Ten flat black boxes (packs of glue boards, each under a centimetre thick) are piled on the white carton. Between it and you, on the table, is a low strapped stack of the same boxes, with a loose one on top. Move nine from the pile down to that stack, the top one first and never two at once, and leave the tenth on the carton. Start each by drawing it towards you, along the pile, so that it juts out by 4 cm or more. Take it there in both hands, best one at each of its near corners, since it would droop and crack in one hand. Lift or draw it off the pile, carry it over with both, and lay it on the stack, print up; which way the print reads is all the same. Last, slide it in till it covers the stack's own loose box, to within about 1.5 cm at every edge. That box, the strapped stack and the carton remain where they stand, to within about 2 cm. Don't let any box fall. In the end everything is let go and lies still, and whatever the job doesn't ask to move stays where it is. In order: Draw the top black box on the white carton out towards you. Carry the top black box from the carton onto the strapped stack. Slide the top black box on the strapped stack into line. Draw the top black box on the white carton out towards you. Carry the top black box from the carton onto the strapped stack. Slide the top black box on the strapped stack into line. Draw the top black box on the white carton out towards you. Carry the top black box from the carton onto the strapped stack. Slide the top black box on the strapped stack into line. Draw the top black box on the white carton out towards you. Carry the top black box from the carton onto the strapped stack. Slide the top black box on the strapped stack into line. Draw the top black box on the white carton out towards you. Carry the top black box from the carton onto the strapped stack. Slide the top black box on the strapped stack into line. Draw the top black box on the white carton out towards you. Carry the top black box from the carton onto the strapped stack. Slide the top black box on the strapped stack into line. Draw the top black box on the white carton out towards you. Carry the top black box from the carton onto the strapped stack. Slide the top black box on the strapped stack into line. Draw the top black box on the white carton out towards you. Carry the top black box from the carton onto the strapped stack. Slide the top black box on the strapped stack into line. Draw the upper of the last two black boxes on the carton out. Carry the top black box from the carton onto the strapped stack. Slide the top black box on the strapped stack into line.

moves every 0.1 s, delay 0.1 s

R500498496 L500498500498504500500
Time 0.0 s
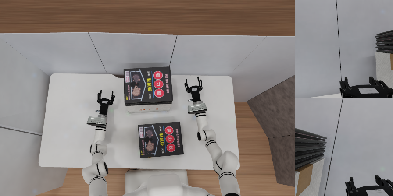C575 R567798356487504599596476514062e589759236 L442808341510505599599507489062e443757234

R500497493 L501496500495509500500
R502496491499500503500 L500486501496507503500
R502496490498500505500 L501474504499504505500
R502492485496498511492 L505463504500505508490
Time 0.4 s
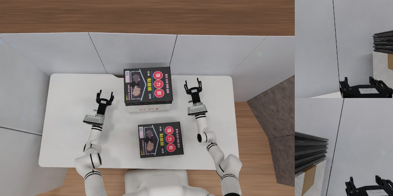C575 R566797353486505599597478514062e593760232 L442805340519511598598508481062e439747244

R501490479494497515492 L505455504499506513490
R502488476492497519485 L509447507499508517483
R500488475491496523489 L514447508499510519487
R500487475491495525485e532490479 L519449510499511521482
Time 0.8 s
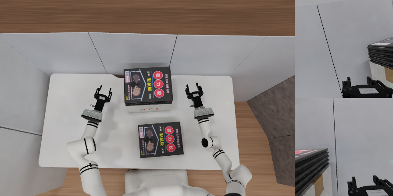C575 R565793344480511597598505520048e603761221 L445788342525518595592528471046e438723258

R499488474490494525490 L523451511498512523488
R498487475489494526487 L530456513498512525485
R497487476489494527491 L534459515498512526490
R496487476489493527493 L541466516497513526492
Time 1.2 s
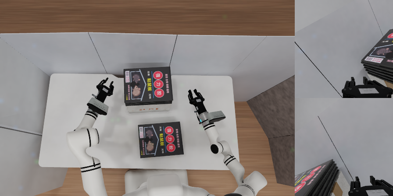C575 R564788334467515593585548523031e615755215 L454770346532531590571556456026e448698263

R496487476489493526500 L543470518498514527500
R494485477490493526500 L546478518498514527500
R493485477490493526500 L548483519498513527500
R492485478490494524500 L549489519498512525500
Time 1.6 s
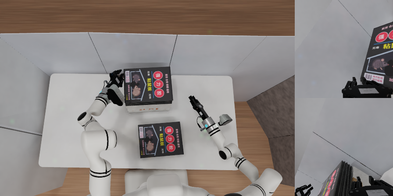C575 R560782322450512586548586516027e627742218 L474760354532550581531575442021e468681259

R491485479491494524500 L549492520498512525500
R489486479492494523500 L548497519498511523500
R490487479492495520500 L548498520500511522500
R490487481494496516500 L543502518500510519500
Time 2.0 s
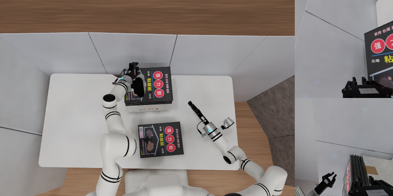C575 R556777314442505581518598506027e630737219 L491758361527560575502577437021e482680255

R490488483495497513500 L539503516500508516500
R494492488496498508500 L525504511500506511500
R496495493498499505500 L515506505500505508500
R499498497 L503504503500501504500
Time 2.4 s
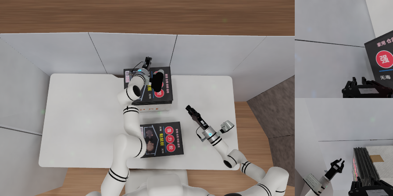C575 R553772308438500578500600500027e631735218 L506759367522565573483576437021e489689255

L501502500
L498501500
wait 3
L497505502
L495509503
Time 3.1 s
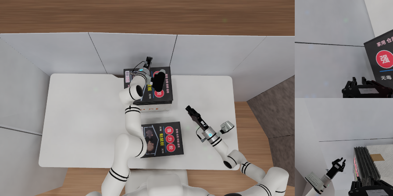C575 R553772308438500578500600500027e631735218 L506760368522565572481576437021e489691256

L491522506
L489532508
L491530504
L496519501
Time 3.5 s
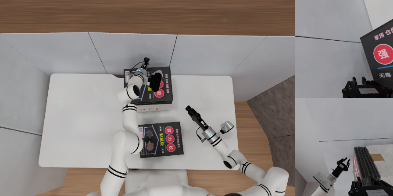C575 R553772308438500578500600500027e631735218 L502770370521566572481575437020e486697258

L502507500
L501503500
hold
hold
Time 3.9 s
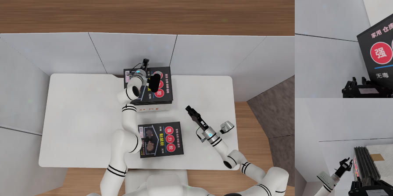C575 R553772308438500578500600500027e631735218 L502771370522565572481576437020e485699259

hold
L500502499
L500503499
L501504500
L501504500
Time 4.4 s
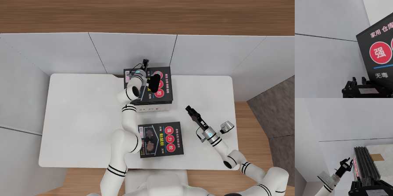C575 R553772308438500578500600500027e631735218 L502772370522565572481576437020e485700259

L500504500
L500504500
L500505500
L500506499
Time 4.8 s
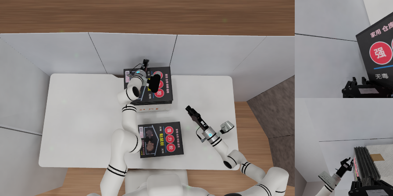C575 R553772308438500578500600500027e631735218 L502773371521565573481576438020e485700259

L500500500
L500500500500500500500
hold
hold
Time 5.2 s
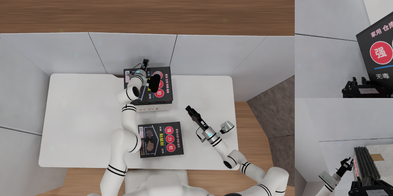C575 R553772308438500578500600500027e631735218 L502773371521565573481576438019e485701259

hold
hold
L501500496
L501499493498500499500
L502499488
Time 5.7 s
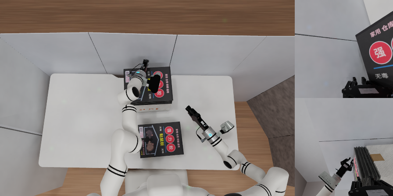C575 R553772308438500578500600500027e631735218 L502773370521565573481576438019e486699259

L502499485
L503499479
L503499474
L504498472
